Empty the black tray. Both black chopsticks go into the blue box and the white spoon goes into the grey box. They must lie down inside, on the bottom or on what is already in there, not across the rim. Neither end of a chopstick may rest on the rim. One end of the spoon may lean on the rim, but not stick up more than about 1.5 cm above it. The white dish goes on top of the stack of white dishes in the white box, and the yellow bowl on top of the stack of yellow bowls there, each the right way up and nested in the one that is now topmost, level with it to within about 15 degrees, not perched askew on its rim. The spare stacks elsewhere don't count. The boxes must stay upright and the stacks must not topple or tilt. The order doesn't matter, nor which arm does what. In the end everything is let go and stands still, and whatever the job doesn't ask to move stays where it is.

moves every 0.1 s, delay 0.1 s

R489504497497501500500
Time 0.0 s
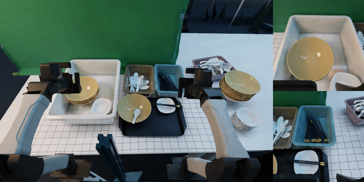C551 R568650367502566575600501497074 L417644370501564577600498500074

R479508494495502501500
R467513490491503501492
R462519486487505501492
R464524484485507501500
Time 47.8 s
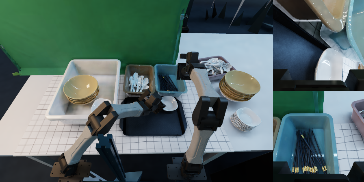C551 R576667412504572569600501494040 L549702378549562561562426525038

L498504500
L498504500
L498504500
L498504499
L498504499500499501488
L498504500500499501488
L498503500500499501489
hold
L497501499500500501489
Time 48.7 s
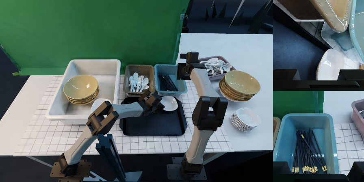C551 R576667412504572569600501494040 L549703378549562562562426525012

L498501499
L499499500500500500484
L499498500500500500491
L499499499499500500495
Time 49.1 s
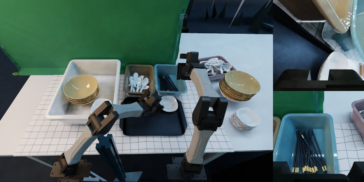C551 R576667412504572569600501494040 L549704379549561562562426525004

L499500498
L499500498
L499500498
L499500498
L499500498
L499500498
L499500498
L499500498
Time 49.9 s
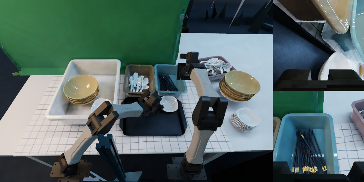C551 R576667412504572569600501494040 L549704379549561562562426525004

L499500498
L499500498
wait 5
L495491489
L492483479
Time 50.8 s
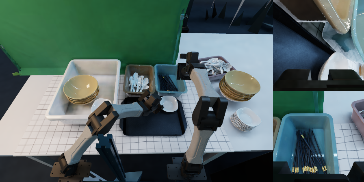C551 R576667412504572569600501494040 L547704377548563561562427527004

L486470473501501501496
L485458475
L481442479504502499496
L478426486505503496496
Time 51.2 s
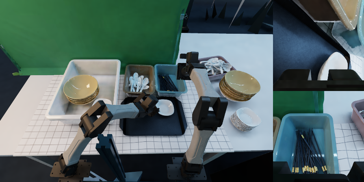C551 R576667412504572569600501494040 L537702368543571557569434530004

L490428498508502492496
L492418501509503489496
L487415503509503489496
L474415500507503491496
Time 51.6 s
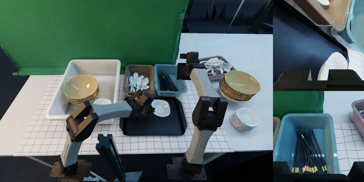C551 R576667412504572569600501494040 L528688363542572555572437528004

L484428503507503491496
L483428502508503491496
L483439502507504491496
L477445499506505492496
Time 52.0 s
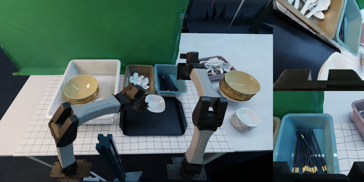C551 R576667412504572569600501494040 L517674362542573554573437526004

L473446502507504492496
L484451505508503491496
L485456506508504491496
L483460506508504491496
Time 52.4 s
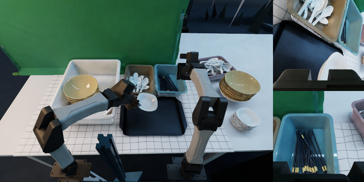C551 R576667412504572569600501494040 L505667360542574552575439526004

L474463506508505492496
L482462509509503491496
L483462510510504491496
L482464510510505491496
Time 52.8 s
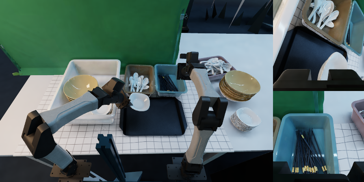C551 R576667412504572569600501494040 L493666360542576551576440527004

L475468509509506491496
L482469511510504492496
L482469511511505492496
L481469511511506492496
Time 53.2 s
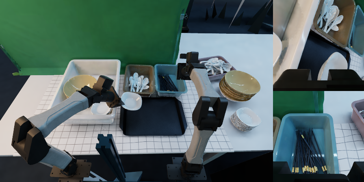C551 R576667412504572569600501494040 L481665360542577549576441527004

L475470510511507492496
L481469512511505493496
L481470512512505493496
L479471511511507494496
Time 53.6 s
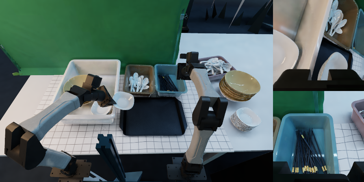C551 R576667412504572569600501494040 L470664361543577547577441526004

L474472510511507494496
L479473512512506494496
L479474511512506495496
L478475510512508495496
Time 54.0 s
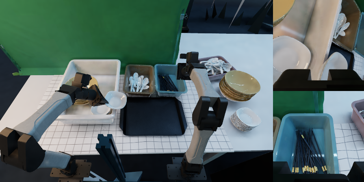C551 R576667412504572569600501494040 L459664361544577546576441525004

L471475511511508496496
L477475513512506496496
L478476513513507497496
L478475514514508497496
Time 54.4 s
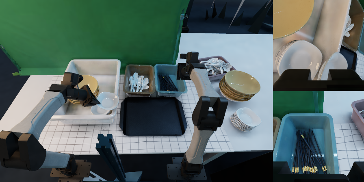C551 R576667412504572569600501494040 L447665360545578543577441526004

L477475515514508497496
L475476518514507498496
L487475520515507498496
L494481520514507498496
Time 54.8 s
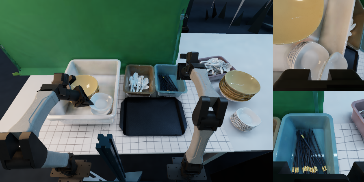C551 R576667412504572569600501494040 L438664359547577542577440523004

L496486519513506498496
L495489520513504498496
L494491520512503499496
L495493519511503499496
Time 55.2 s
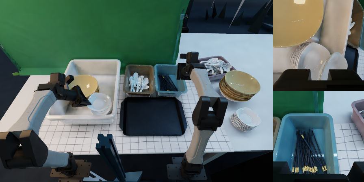C551 R576667412504572569600501494040 L436665358549576542577440520004

L496493519511503499496
L495494520511503498496
L495495519511502498496
L496493520511502498496
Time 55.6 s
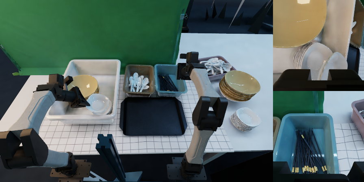C551 R576667412504572569600501494040 L434667358549577541578440519004

L499491521511502499496
L501487523512502499496
L501487523512502499496
L501487523512502498496
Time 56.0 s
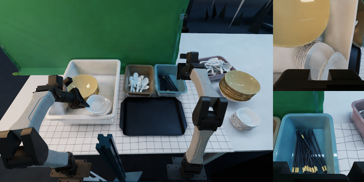C551 R576667412504572569600501494040 L433668357549577541578440519004

L501487523512502498496
L501487522511501499496
L499487519510500500496
L499488516509500500496
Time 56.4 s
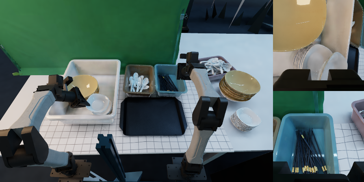C551 R576667412504572569600501494040 L434667360551574543577438515004

L499490512507500500496
L499494507504500500496
L499498502
hold
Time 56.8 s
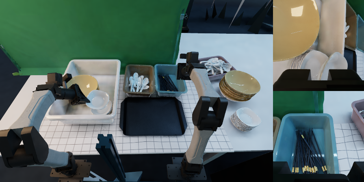C551 R576667412504572569600501494040 L434664363552571548577437510004

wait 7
L501508498496497501496
L503515498493494501496
L504522498491492502496
L503529498489490503496
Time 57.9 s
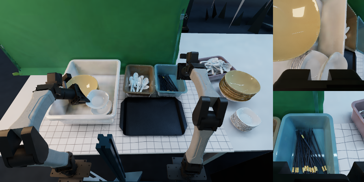C551 R576667412504572569600501494040 L434665364550572548576437515004

L504534497488490503496
L503535499489489504496
L502535500491491503496
L502533501494494503496
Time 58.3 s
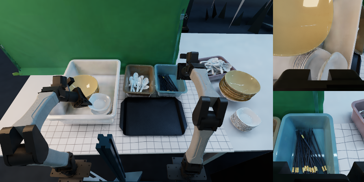C551 R576667412504572569600501494040 L436673362546577544575440527004

L500526502497496503496
L500519502498497503496
L500513502499498503496
L501512501
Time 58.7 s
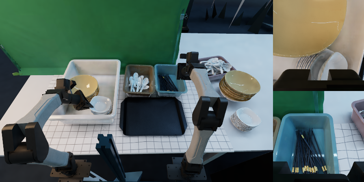C551 R576667412504572569600501494040 L436677363544579544575441530004

L501512499
L501513498
L501513498
L501512498
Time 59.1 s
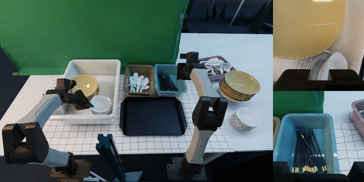C551 R576667412504572569600501494040 L436677363544578544575441530004

L501512497498499502519
L501512497498499502519
L500510497498499501518
L499506499
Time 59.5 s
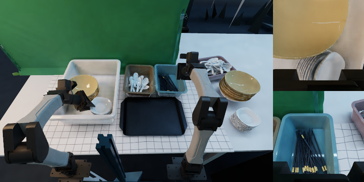C551 R576667412504572569600501494040 L436680363543579544575442531025

L499503500
L500502500
L492498496
L485493492
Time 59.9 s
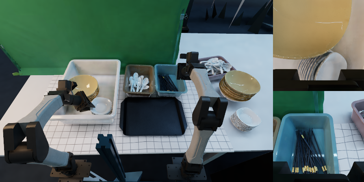C551 R576667412504572569600501494040 L436680363542579544576443532024

L480481485
L478469478
L477455471
L479445468502504500500
